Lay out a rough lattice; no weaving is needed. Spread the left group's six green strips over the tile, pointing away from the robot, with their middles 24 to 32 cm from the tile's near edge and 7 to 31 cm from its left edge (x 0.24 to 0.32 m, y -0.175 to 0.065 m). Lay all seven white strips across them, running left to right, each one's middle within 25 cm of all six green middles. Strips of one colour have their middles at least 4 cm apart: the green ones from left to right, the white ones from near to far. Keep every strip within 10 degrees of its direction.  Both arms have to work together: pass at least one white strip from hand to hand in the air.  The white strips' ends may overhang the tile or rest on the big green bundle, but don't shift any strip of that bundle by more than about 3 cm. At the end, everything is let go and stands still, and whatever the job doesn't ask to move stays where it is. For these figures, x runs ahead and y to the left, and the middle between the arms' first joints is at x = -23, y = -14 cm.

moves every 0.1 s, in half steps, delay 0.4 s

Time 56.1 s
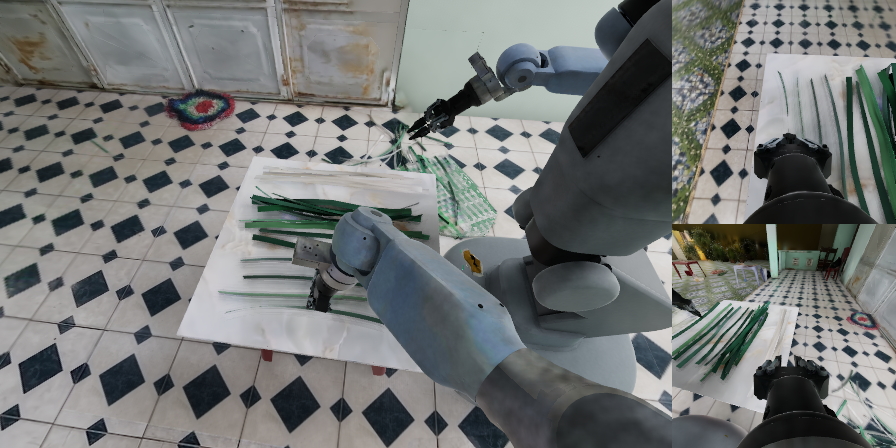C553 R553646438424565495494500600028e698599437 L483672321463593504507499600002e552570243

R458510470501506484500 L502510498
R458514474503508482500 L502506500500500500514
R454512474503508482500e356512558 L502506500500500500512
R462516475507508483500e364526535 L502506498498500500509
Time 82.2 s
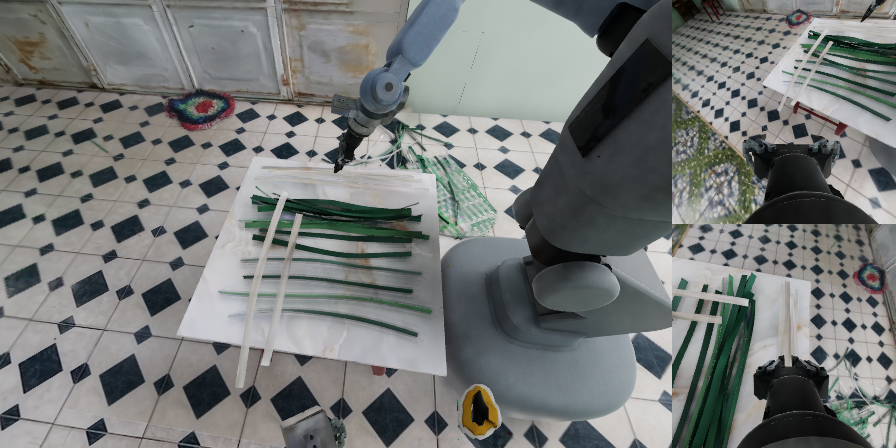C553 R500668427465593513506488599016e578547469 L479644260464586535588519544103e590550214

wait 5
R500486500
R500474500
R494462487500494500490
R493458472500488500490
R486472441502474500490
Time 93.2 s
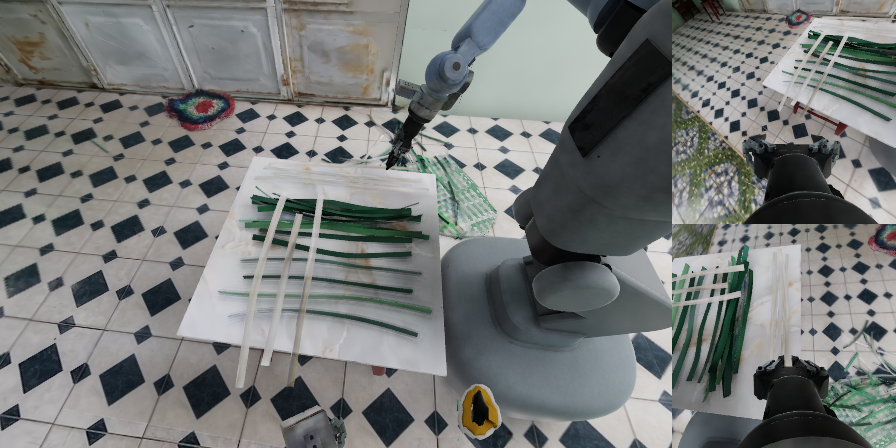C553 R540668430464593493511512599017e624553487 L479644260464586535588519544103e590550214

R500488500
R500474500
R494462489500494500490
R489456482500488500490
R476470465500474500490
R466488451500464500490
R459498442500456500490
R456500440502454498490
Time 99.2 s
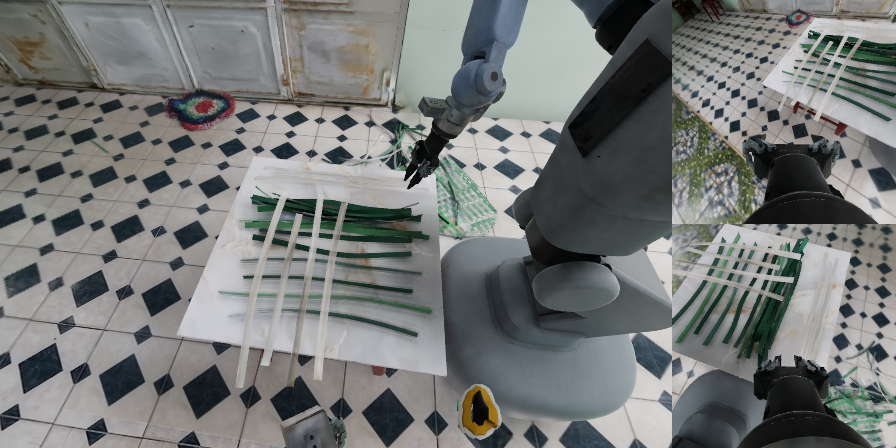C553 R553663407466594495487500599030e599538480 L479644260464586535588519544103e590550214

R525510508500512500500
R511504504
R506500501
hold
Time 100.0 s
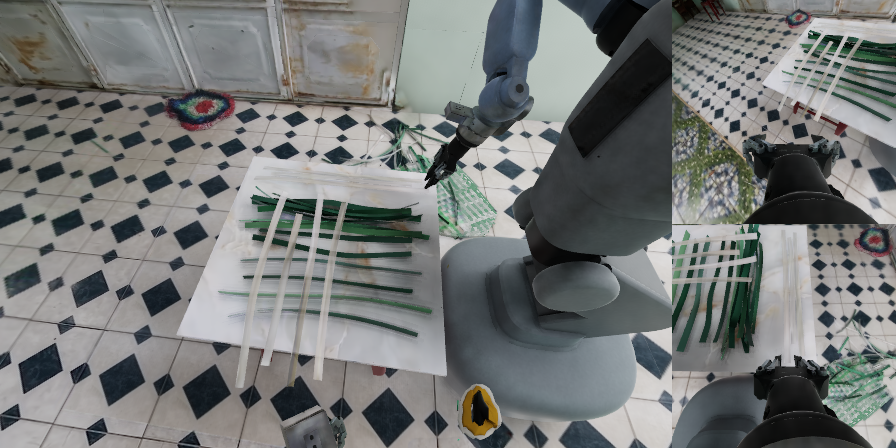C553 R567669414465594505514500599030e605548483 L479644260464586535588519544103e590550214

R502534500
R500526500
R498518500
R496506499
R496502499
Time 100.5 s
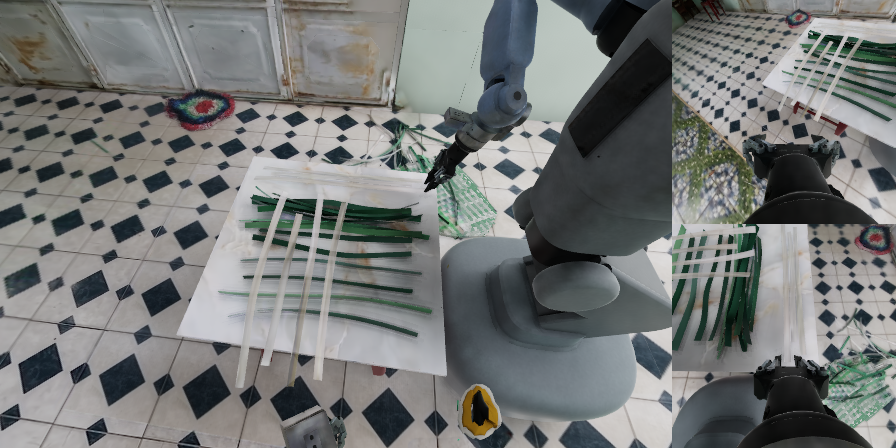C553 R567674414465594505514500599030e602550482 L479644260464586535588519544103e590550214

R496500499500500500470
R496500499500500500470
R496500499500500502481e508506503
R496498499500500502485e508506503
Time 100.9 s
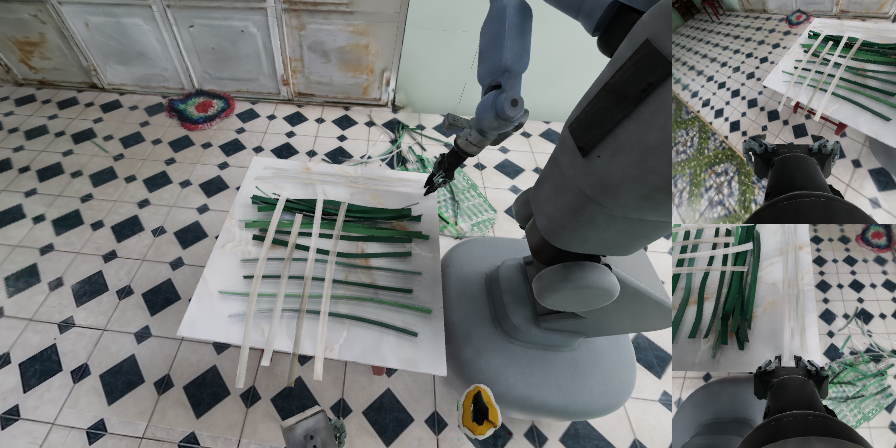C553 R568677414465594505514500599030e599552481 L479644260464586535588519544103e590550214

R500500502500500500485
R500498500500500500485
R498490500
R498482500
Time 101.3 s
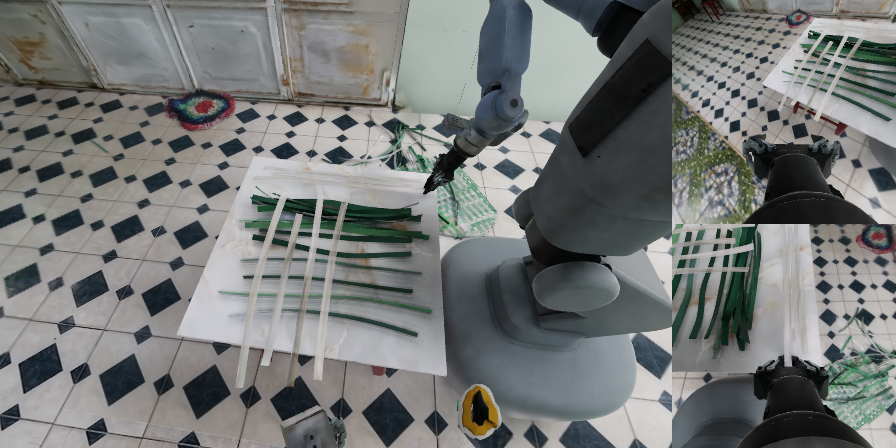C553 R567677413465593505514500599017e599552481 L479644260464586535588519544103e590550214

R498466498
R500456498
R500464498
R500478498
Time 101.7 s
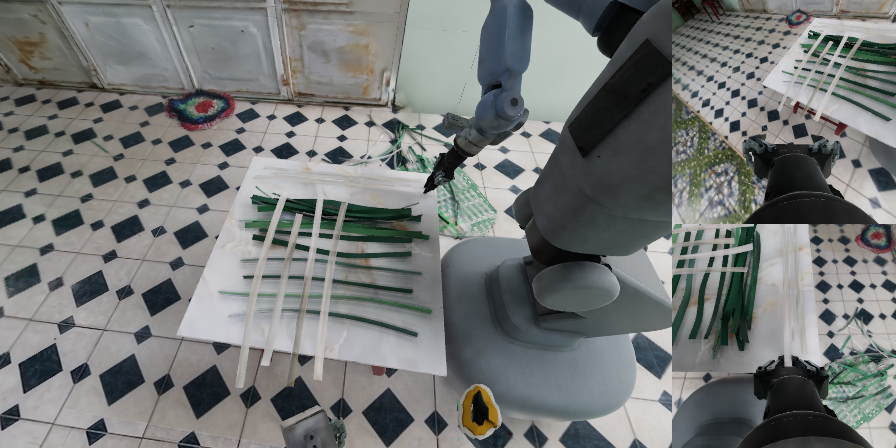C553 R567676414465594505514500599017e601552482 L479644260464586535588519544103e590550214

R502490500
R502496500e511506504
hold
hold
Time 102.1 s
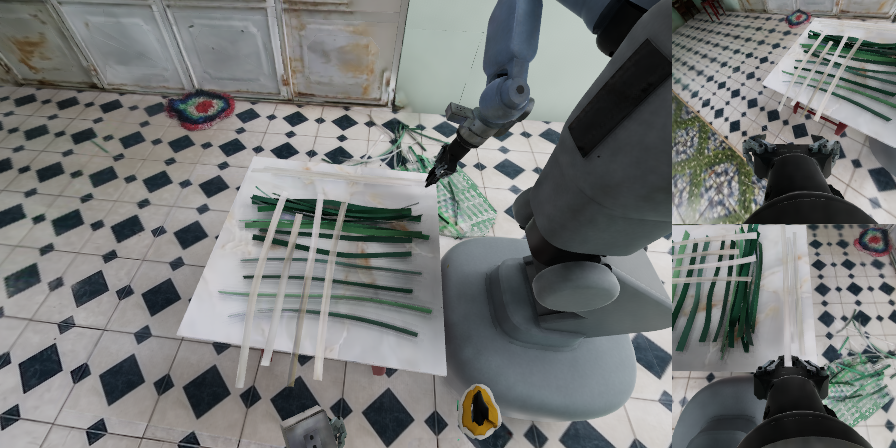C553 R567670414465593505514500599017e606549484 L479644260464586535588519544103e590550214

hold
hold
hold
hold
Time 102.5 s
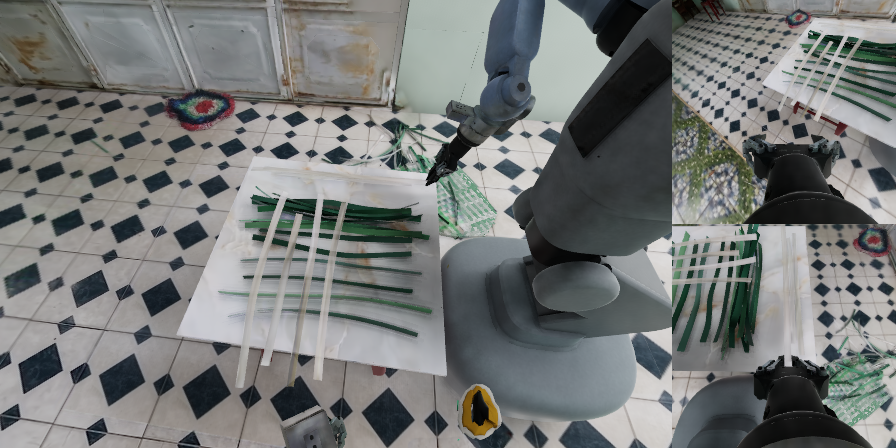C553 R567669414465593505515500599017e608549484 L479644260464586535588519544103e590550214

hold
R490492500
R482484501
R459468505
R444458508
R434462505502488502490
R437472499502476502490
R444486492502466502490e508494501
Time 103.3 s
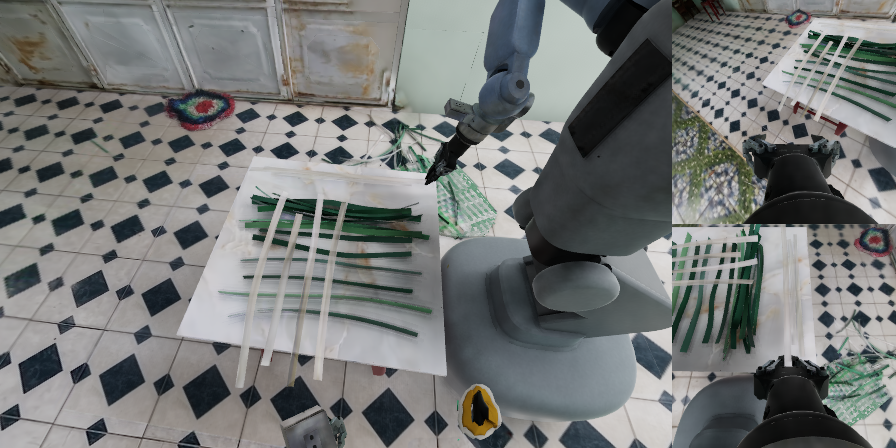C553 R566667413466594505514500599017e608548484 L479644260464586535588519544103e590550214

R449492489502458500490e504498501
R456500486500456498490
R451498489502456500490
R451498489502456500490
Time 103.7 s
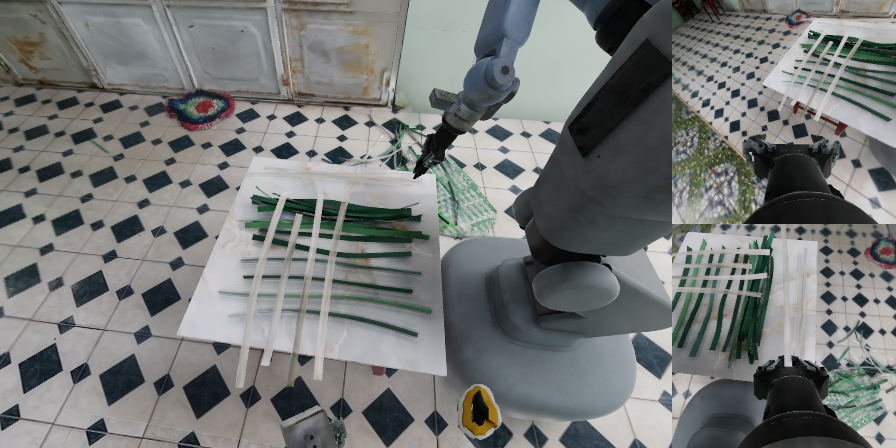C553 R555661413466594501501499600017e610544484 L479644260464586535588519544103e590550214

R451498487502454498490
R451498489502454498490
R449498491502456500490
R451498491502456500490e441450465
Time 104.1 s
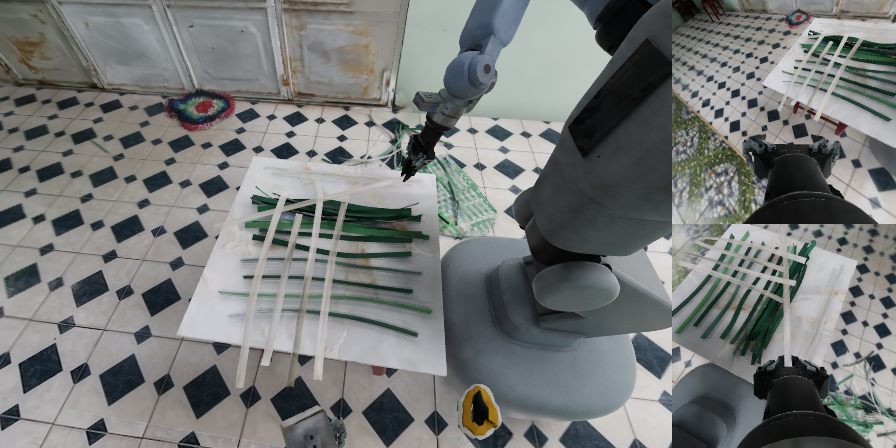C553 R547660410468594490468499595017e608543483 L479644260464586535588519544103e590550214

R451498489502454498490e431442453
R452500496504454499490
R450502493504456499490
R453500492504456499490e435458444
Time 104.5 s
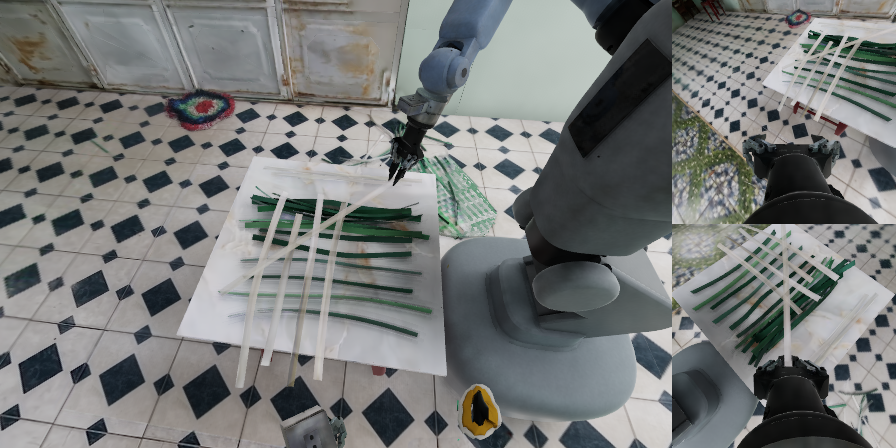C553 R538660406474595480437499578017e601538480 L479644260464586535588519544103e590550214

R455500492502456500490e437460440
R458502499504462501490
R462504497504466499490
R468508495502470498490
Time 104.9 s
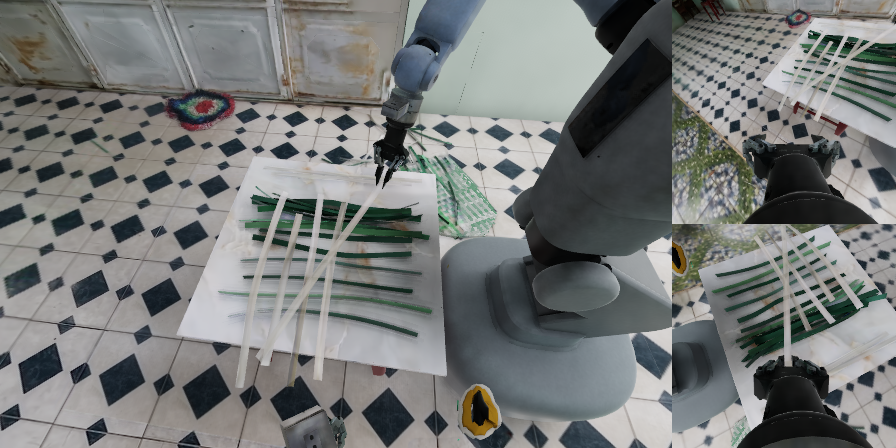C553 R530660402484595474414500552017e588529471 L479644260464586535588519544103e590550214

R472512497502476500490
R482524499502486500490
R490534500500492498490
R496528499
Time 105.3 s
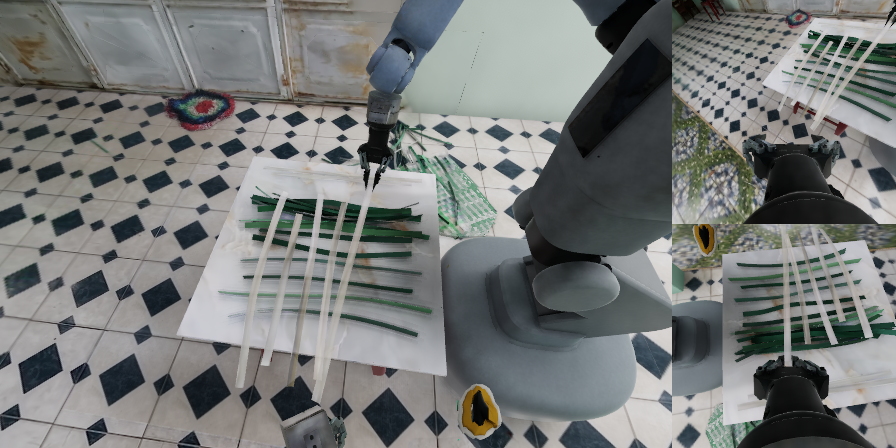C553 R523661400492596472403499525017e577525461 L479644260464586535588519544103e590550214

R496518501
R498508500e499512506
R498504500e503508507
R498500500500500500515
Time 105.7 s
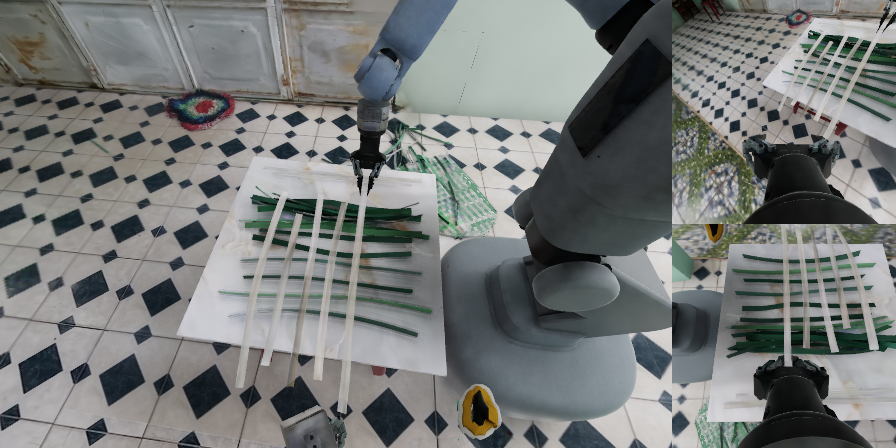C553 R520665399495596471401500516017e572527457 L479644260464586535588519544103e590550214

R498500500500500500515
R498498502500500500513
hold
hold
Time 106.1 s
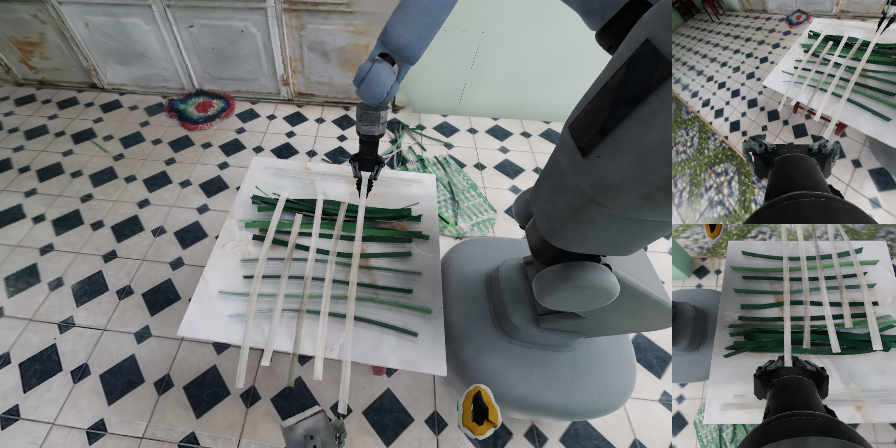C553 R519667399495596472401500515017e571529457 L479644260464586535588519544103e590550214

hold
hold
hold
hold
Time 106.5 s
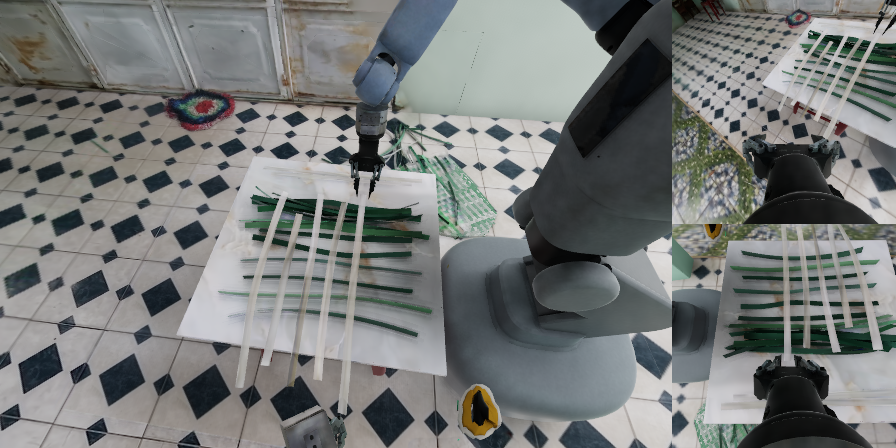C553 R519667399496596472401500515030e571529457 L479644260464586535588519544103e590550214

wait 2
R500488500
R500476500
R504460501500504500500
R510452502500508500500
R525466508500520502500
R538486517498532502500e555502548
R559506524496546499500e567516560
R566512528498556502500
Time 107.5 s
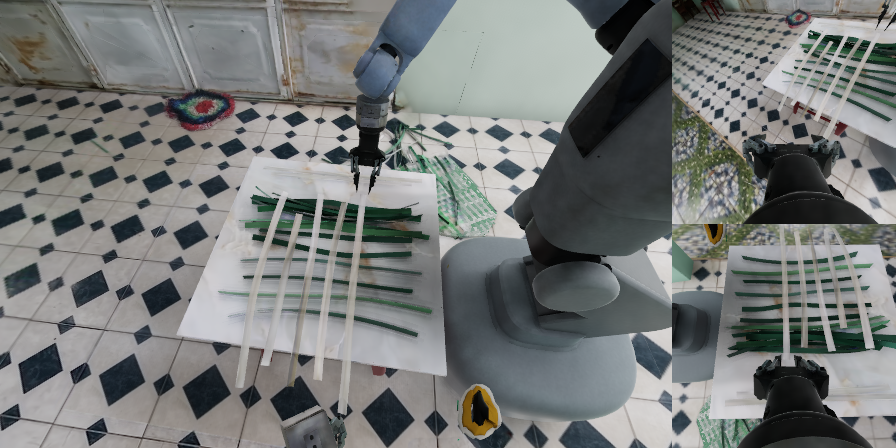C553 R519661400495596472401500517030e574526459 L479644260464586535588519544103e590550214

R576518529498558500500
R579518526496558499500
R576520527496558499500e566522540
R580524528496556499500e560518531
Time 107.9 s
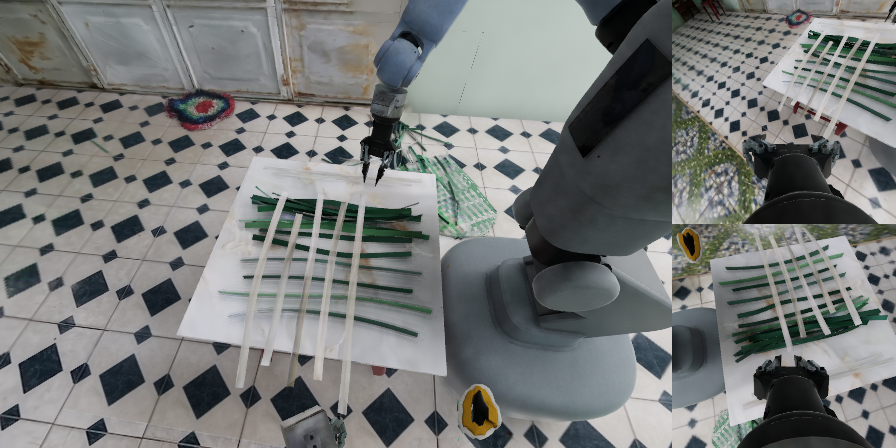C553 R525659405484595474410497544030e586526468 L479644260464586535588519544103e590550214

R576520531498558500500
R576520529498558500500
R575520525496556499500
R577522526496556499500
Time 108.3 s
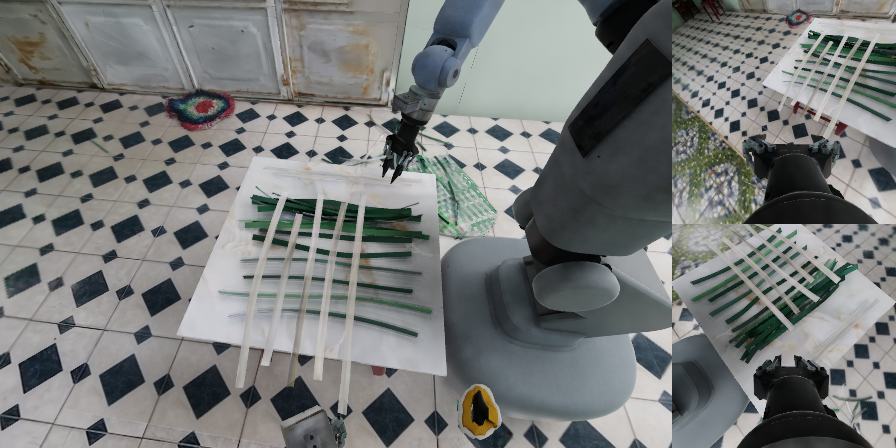C553 R538662412473594482438497579030e601533479 L479644260464586535588519544103e590550214

R569520524496550499500
R564518517496544497500
R548514514498534498500
R541512509498526498500e525526506
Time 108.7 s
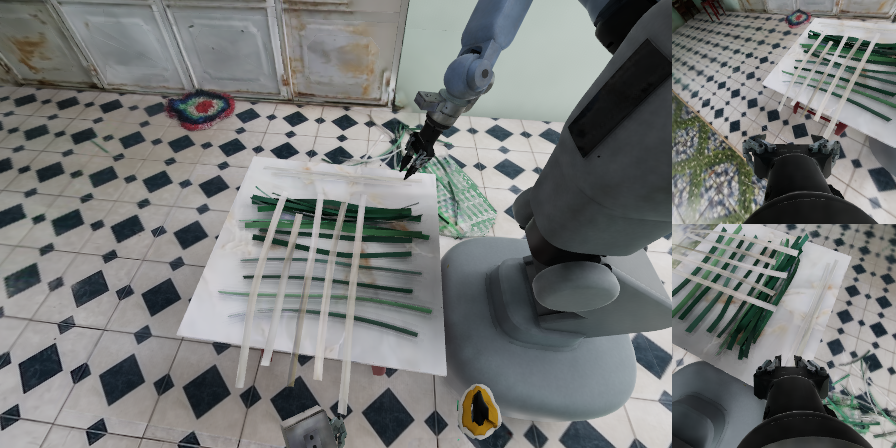C553 R551665419465593494477498597030e614540484 L479644260464586535588519544103e590550214

R531510507498518498500e521522506
R522506502498512500500
R512504502500506500500
R510504500
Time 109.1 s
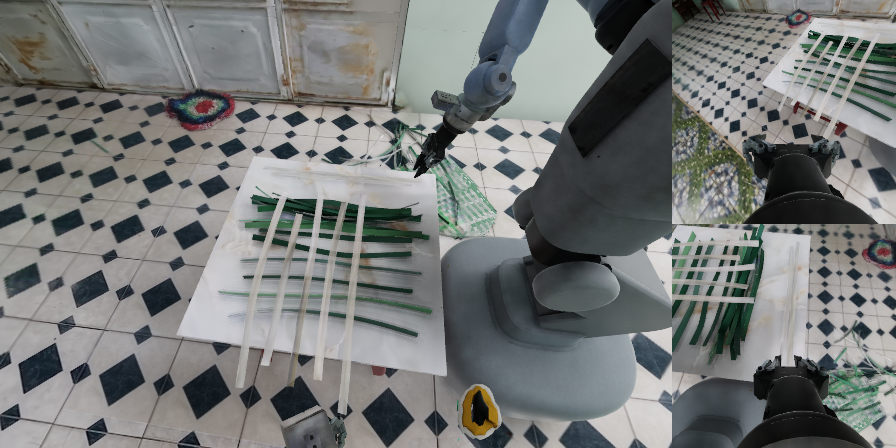C553 R561668424464593503506499600030e621546487 L479644260464586535588519544103e590550214

R508504499
R506502499
R506502499
R506502499
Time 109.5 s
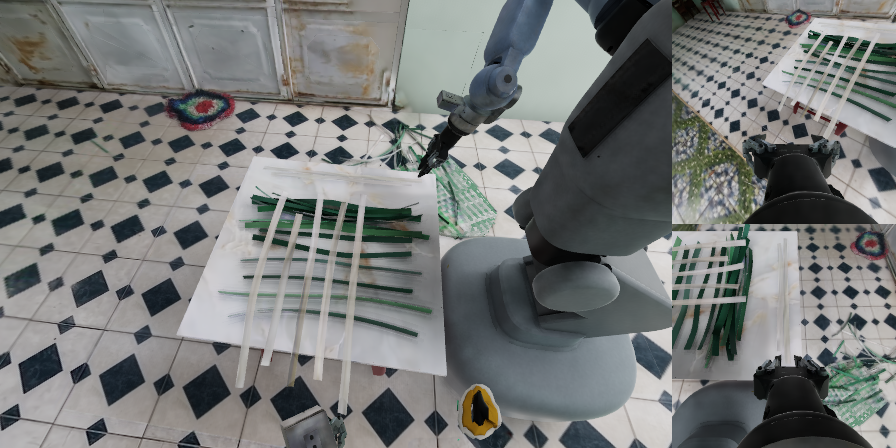C553 R563669424464593505514500599030e624548487 L479644260464586535588519544103e590550214

R504502499
R504502499
hold
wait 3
R500512500
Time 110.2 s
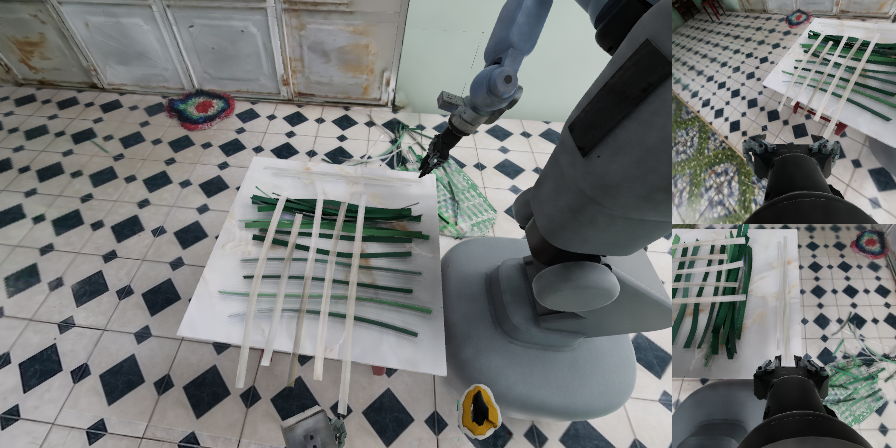C553 R564669424465593505514500599030e623548487 L479644260464586535588519544103e590550214

R502526500
R500534502
R500536502
R498526502
R498518502
R496508501
